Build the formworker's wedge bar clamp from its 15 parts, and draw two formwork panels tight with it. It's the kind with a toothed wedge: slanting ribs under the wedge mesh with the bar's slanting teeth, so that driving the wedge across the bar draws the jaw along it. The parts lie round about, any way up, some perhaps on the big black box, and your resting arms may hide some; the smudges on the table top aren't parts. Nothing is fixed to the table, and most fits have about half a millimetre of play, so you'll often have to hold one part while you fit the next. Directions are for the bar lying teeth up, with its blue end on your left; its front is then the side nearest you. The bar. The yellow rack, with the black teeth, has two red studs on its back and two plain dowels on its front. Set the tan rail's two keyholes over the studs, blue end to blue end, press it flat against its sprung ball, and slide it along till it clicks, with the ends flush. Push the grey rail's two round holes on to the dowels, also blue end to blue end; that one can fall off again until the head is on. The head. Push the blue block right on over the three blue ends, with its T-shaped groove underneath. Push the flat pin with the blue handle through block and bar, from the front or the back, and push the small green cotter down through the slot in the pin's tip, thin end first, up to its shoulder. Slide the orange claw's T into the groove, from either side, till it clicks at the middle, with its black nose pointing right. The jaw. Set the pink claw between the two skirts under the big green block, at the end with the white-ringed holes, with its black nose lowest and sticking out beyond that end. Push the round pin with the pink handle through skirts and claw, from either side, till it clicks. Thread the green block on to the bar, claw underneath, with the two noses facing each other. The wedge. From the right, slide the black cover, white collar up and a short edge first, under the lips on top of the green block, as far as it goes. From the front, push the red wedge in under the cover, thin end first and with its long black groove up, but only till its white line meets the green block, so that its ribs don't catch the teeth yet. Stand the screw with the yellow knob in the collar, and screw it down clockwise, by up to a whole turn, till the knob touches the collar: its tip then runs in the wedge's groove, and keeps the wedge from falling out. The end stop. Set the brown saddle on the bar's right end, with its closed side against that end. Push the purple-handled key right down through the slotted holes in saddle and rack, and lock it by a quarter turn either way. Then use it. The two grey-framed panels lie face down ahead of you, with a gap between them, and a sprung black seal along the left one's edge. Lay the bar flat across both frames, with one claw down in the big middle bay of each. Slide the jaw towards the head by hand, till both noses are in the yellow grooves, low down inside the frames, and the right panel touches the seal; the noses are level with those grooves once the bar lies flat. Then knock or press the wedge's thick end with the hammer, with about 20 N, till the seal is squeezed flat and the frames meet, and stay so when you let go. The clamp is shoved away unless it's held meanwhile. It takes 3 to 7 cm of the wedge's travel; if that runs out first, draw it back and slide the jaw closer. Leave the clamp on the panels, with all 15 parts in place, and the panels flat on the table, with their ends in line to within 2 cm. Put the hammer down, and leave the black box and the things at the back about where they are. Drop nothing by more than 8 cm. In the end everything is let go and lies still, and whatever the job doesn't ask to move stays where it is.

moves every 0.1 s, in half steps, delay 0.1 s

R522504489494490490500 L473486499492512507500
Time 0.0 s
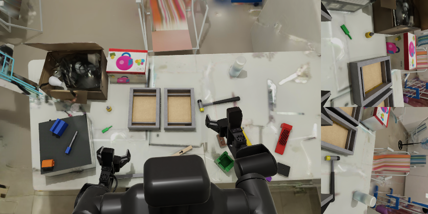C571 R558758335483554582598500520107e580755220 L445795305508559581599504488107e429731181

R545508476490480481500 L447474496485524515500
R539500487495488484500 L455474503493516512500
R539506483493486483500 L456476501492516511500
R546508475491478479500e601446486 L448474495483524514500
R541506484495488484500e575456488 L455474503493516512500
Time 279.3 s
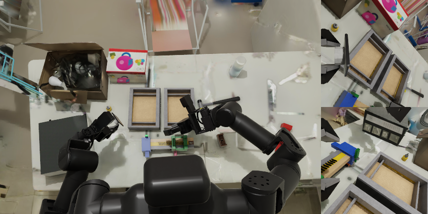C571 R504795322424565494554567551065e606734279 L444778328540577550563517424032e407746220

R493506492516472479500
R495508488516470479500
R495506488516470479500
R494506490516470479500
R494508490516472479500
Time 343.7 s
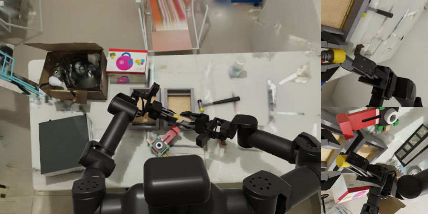C571 R520792337417540538491422562041e621720273 L515795337590529469493439421026e438749279

R481506510
R486506508501500498500
R487506507
R488506505
R489506503
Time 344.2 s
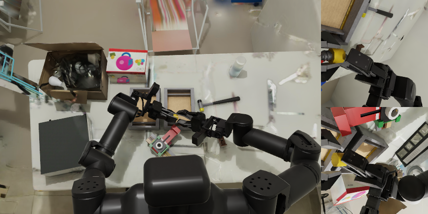C571 R517793339417540539491422562041e618723275 L515795337590529469493439421026e438749279

R491506504
R492506502
R496504500500498500460
R498502499500498500460
R500502500498500499473
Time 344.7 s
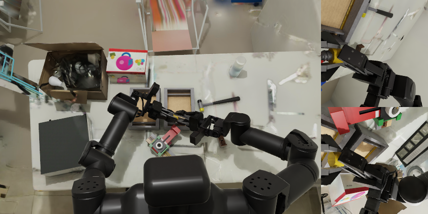C571 R515794340417540538491422562028e617724276 L515795337590529469493439421026e438749279

R500502500498500499475
R501500498500500500475
R501500498500500500475
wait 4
L500500500498500499515
L500500500500500500515
L500500500500500500513
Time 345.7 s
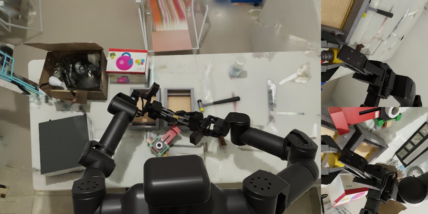C571 R514794340417540538490422562026e617724276 L515795337590529469493438422031e438749279

hold
hold
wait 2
L480494507
L466488513
L461486517
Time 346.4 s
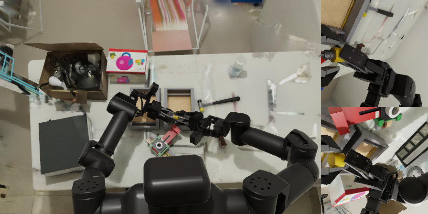C571 R515794340417540538490422562026e617724276 L514795337590529468492438422040e438749279

L478492511
L482494508
L479492509e478486511
L478492511e475484512
L482498508
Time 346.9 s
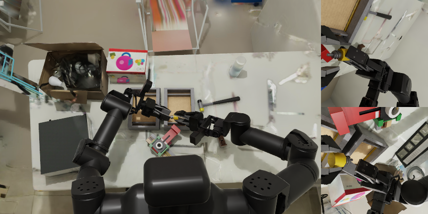C571 R515794340417540538490422562026e617724276 L507792340591528469492438422040e433747281

L488496505
L486496504
L485496506
L487494507
L492494507
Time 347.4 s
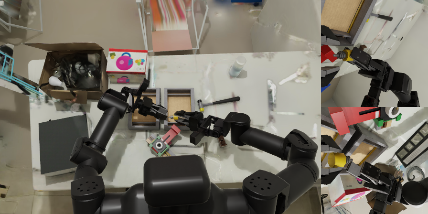C571 R515794340417540538490422562026e617724276 L503791340590529468492438422040e431745282

L495496504
L498498504e493494505
hold
hold
hold
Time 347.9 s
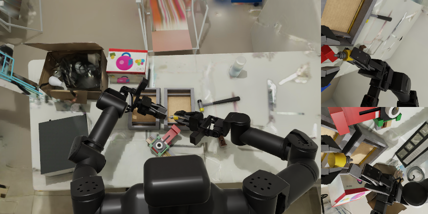C571 R515794340417540538490422562026e617724276 L503791341590529469492438422040e430744282

hold
R494498490507490490490
R487496482518482480490
R484490480521478477490
R483488477520478479490
R485490481520478479490
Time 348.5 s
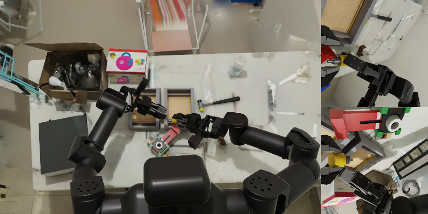C571 R512794336418548532472418550026e617722277 L502791341590529469493438422040e429744282

R485490478521478477490
R484490480521478477490
R483488477519478478490
R484490480521478477490
R484488480521476477490
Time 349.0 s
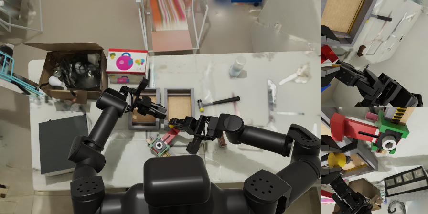C571 R509792329424559526446420526026e618719280 L502791341590529469493438422040e429744282

R482490479520478479490
R479488480520478479490
R479490475519476478490
R480486478520476479490
R480488478520476479490
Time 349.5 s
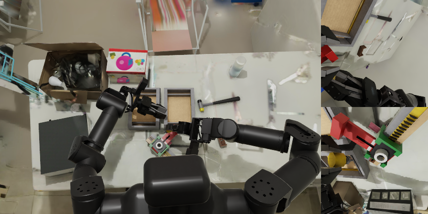C571 R506791324432569523429430502026e617717283 L502791341590529469493438422040e429744282

R478490477520476479490
R480488478520476479490
R481488476520476479490
R480488478520478479490e478506520
R478490477520476479490e475506521
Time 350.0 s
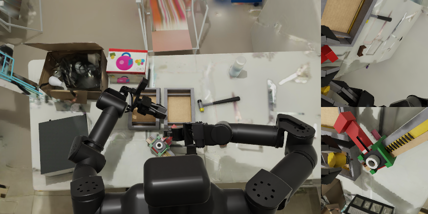C571 R502789318444579524418450471026e612716289 L502791341590529469493438422040e429744282

R478488477520476479490
R480488478521476477490
R478488477520476479490
R478488477520476479490
R481490476520476479490
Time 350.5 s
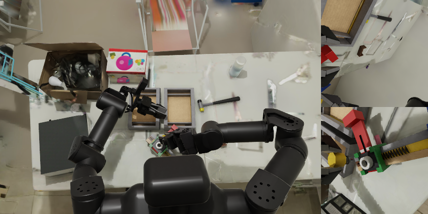C571 R498787312454585527418473449026e605716295 L502791341590529469493438422040e429744282

R480490478520476479490
R481496481519478481490
R481502485518480483490
R486514492510490490490
R490520501
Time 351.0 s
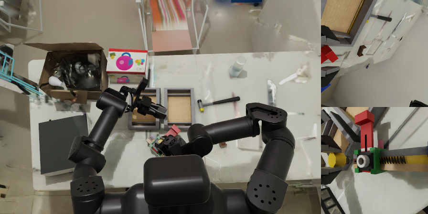C571 R494787307465587535428499431026e594716303 L502791341590529469493438422040e429744282

R496522503
R496518500
R496514500
R495512502
R496512500
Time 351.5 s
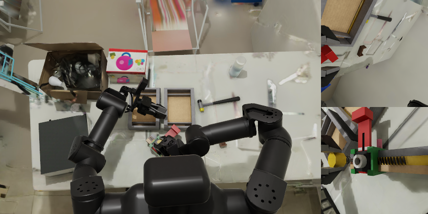C571 R494791308466587536428500430026e592718303 L502791341590529469493438422040e429744282

R496512500500498500490
R496510500
R497504501
hold
hold
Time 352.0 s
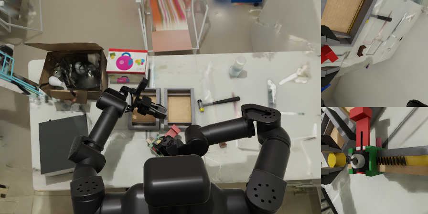C571 R493793308465587535429500430026e591719303 L502791341590529469493438422040e429744282

hold
R496506498
R497512496
R500512496
R499512497
R498514499
R498514499
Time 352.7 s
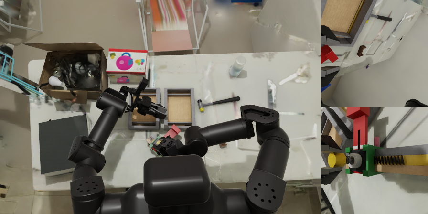C571 R493796308465587535429500430026e591720302 L502791341590529469493438422040e429744282

R498508499
hold
hold
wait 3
R500502500500500500504
hold
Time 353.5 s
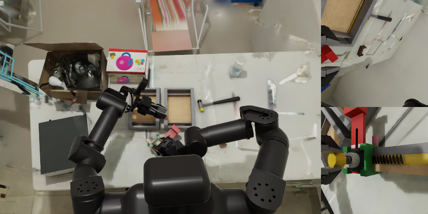C571 R493797308465587535429500430026e590720302 L502791341590529469493438422040e429744282

R500504500
R500504500
R500504500
R499502502
R500502500
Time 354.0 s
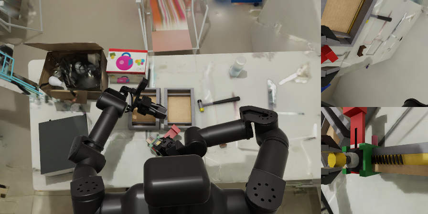C571 R493798308465587535429500430026e590721302 L502791341590529469493438422040e429744282

R499502497
R501502498
R503502499
R504502502
hold
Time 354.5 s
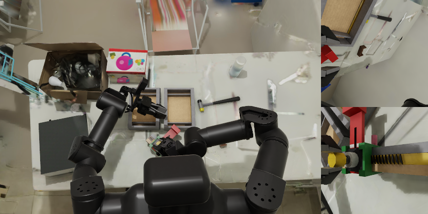C571 R493798308465587535429500430026e590721302 L502791341590529469493438422040e429744282

hold
R502502501
R502504501
R500506500
R500504500
hold
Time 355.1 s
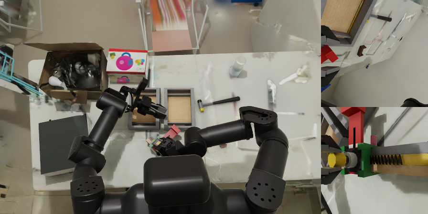C571 R493799308465587535429500430026e590721302 L502791341590529469493438422040e429744282

hold
hold
R500500500500500500517
R500500500500500500517
R500500500500500500512
hold
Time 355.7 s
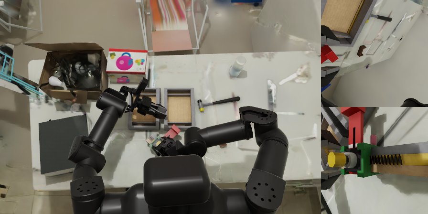C571 R493799308465587535429500430039e590721302 L502791341590529469493438422040e429744282

hold
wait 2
R501474498496500498500
R501446498494500494500
R498456508489500487500
R498484508483498482500
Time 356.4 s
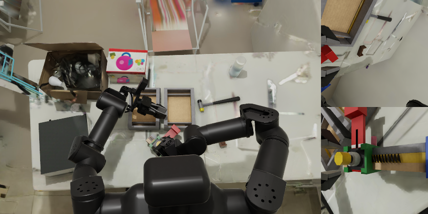C571 R493794306469590530429499430041e589718304 L502791341590529469493438422040e429744282

R498498508482500479500
R500498509483500477500
R501498507480500478500
R500498509480500478500
R500500509481500476500
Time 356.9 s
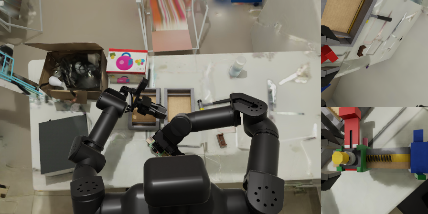C571 R494794305486598513429499430041e578713310 L502791341590529469493438422040e429744282

R500502509481500476500
R500500509491500488500
R500500509
hold
hold
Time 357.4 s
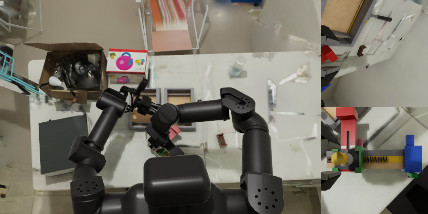C571 R494794306500600500429500430041e568710312 L502791341590529469493438422040e429744282

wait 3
R502512501
R501524503
R503532499
R499532497
R497518496498500499495
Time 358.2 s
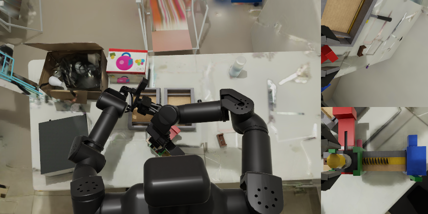C571 R494799307500600501429501430041e568712312 L502791341590529469493438422040e429744282

R497506496498500499495
R499500497498500499495e500510496
R499500497500500500495e500510496
R496500498500502500495
R498500499500502500495
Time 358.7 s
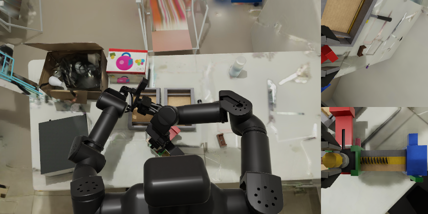C571 R494800307501600500429501430034e567714311 L502791341590529469493438422040e429744282

R498500499500500500495
R498500499500500500495
R498500499500500500495
R498500499500500500495
R498500499500500500495
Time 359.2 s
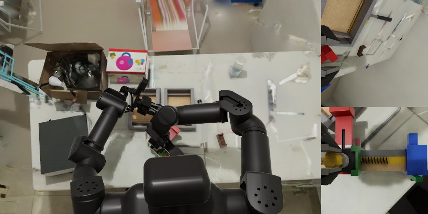C571 R494800307501600500429501430027e567714311 L502791341590529469493438422040e429744282

R498500499500500500495
R498500499500500500495
R500500500500500500495
R500500500500532500508
R501502498499564502500
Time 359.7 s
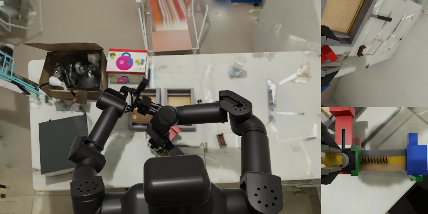C571 R494800307501600501426501433026e568715310 L502791341590529469493438422040e429744282

R506504494497572501500
R504502493497572501500
R501502494499572502500
R501502494499572502500
R500502491497572501500
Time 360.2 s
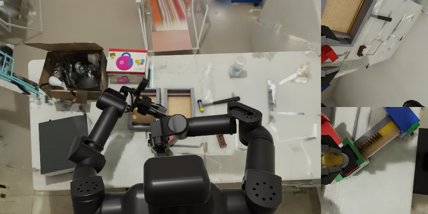C571 R494801307501600501401501487026e577724304 L502791341590529469493438422040e429744282

R501502494496572503500
R501504494498572504500
R501504494499572502500
R499502490497572501500
R499502490497572501500
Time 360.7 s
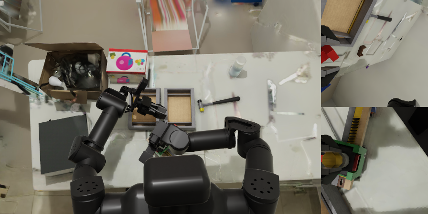C571 R495801308500600501419500558026e577736295 L502791341590529469493438422040e429744282

R498504492497572501500
R497504494499572502500e453508499
R497502494499540502500e470496509
R498500499501506498500
hold
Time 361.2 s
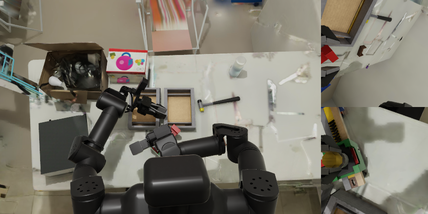C571 R494801306499600500458500591026e569741292 L502791341590529469493438422040e429744282

hold
hold
hold
R500500500500500500516
R500500500500500500516
R500500500500500500512
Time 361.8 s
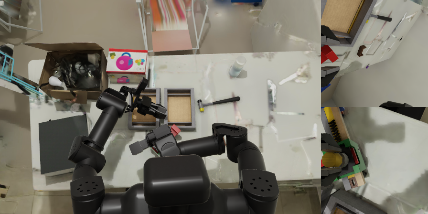C571 R494801306499600500458500591030e568740292 L502791341590529469493438422040e429744282

hold
hold
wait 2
R500500500500470500500
R499500502500440500500
R505498507502432501500
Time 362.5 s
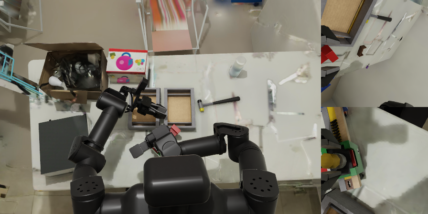C571 R494802305500600499444501583042e570739293 L502791341590529469493438422040e429744282

R505496507502432501500e535454537
R505496507503432499500e525448541
R505494512504432500500
R504498509503432499500
R506500510503432499500
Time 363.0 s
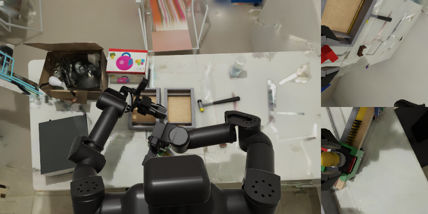C571 R493801305499600499405499532042e577729301 L502791341590529469493438422040e429744282

R506500510503432499500
R506498510501432498500
R502498508501432498500
R501498510503430499500
R502498508503430499500
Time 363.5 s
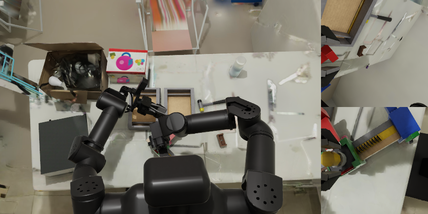C571 R494801305500600499405499468042e574718308 L502791341590529469493438422040e429744282

R502498508503432499500
R501498507503432499500e456476515
R501498507503430499500e454482509
R497498505501432498500
R496498507501432498500
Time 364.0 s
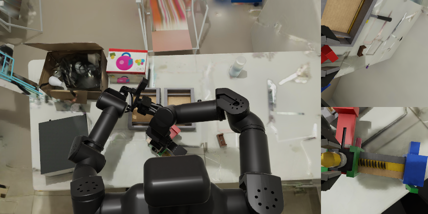C571 R495802306500600500444500417042e564710313 L502791341590529469493438422040e429744282

R497498505501460498495
R499498502501490498495
R500500500500500500495e504508497
R500500500500500500495e504508497
R501500498500500500495
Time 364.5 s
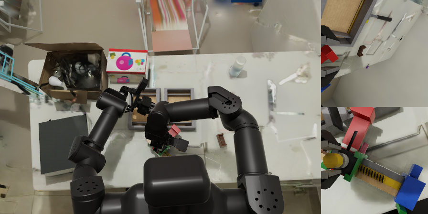C571 R494801307501600501466501406037e557708313 L502791341590529469493438422040e429744282

R502500501500500500495
R501500498500500500495
R501500498500500500495
R501500498499500502495
R501502498499500502495
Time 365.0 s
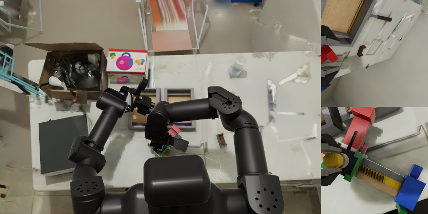C571 R494801307501600501466501406029e557708313 L502791341590529469493438422040e429744282

R501502498500502500495
R501500498500500500495
R500500500498500499495
R500500500498500499495
R503500499500530500508
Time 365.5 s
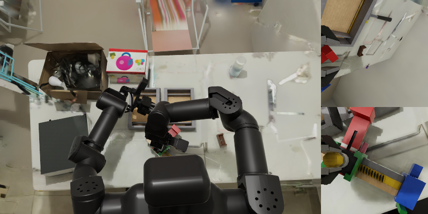C571 R494801307501600501465501406026e559709313 L502791341590529469493438422040e429744282

R504502497500560500500
R506506497499570502500
R503504495499568502500
R503502495497568501500
R503502495497570501500e550556466
